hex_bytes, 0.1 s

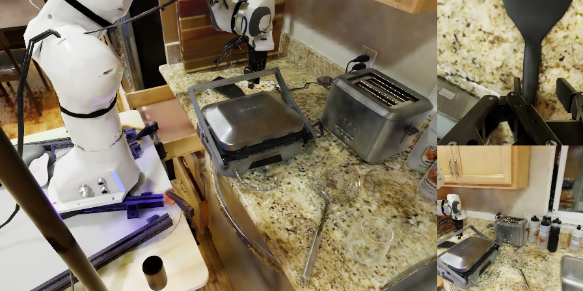R 140 585 995, -1 100 -1, 58 1 82, 41. Camera 664, 0 68 73, 100 0 0

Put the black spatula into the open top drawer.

8027FE7FA7F58047F980F
